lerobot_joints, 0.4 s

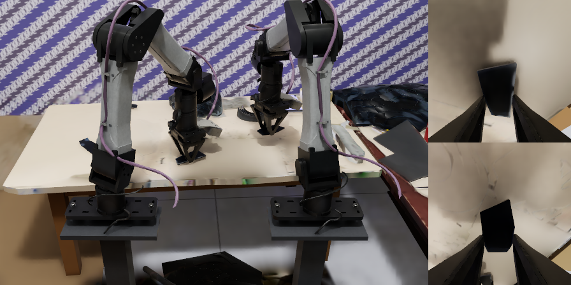R joints 13 108 74 -56 0 74, 328 -152 58, -1 0 -100, -87 -49 1, 37. L joints -32 103 57 -43 0 27, 250 75 16, 0 1 -100, -86 -51 -1, 35. Camera -800 3 677, 86 0 -51, 0 -100 0
{"right_j1.pos": 13.1, "right_j2.pos": 108.2, "right_j3.pos": 74.0, "right_j4.pos": -56.3, "right_j5.pos": -0.2, "right_j6.pos": 73.6, "right_grip.pos": 41, "left_j1.pos": -31.8, "left_j2.pos": 103.3, "left_j3.pos": 56.8, "left_j4.pos": -43.3, "left_j5.pos": -0.4, "left_j6.pos": 27.1, "left_grip.pos": 39}

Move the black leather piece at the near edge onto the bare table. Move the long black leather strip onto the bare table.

{"right_j1.pos": 13.1, "right_j2.pos": 108.2, "right_j3.pos": 74.0, "right_j4.pos": -56.3, "right_j5.pos": -0.2, "right_j6.pos": 73.6, "right_grip.pos": 36, "left_j1.pos": -31.9, "left_j2.pos": 103.1, "left_j3.pos": 57.0, "left_j4.pos": -43.6, "left_j5.pos": -0.3, "left_j6.pos": 27.0, "left_grip.pos": 55}
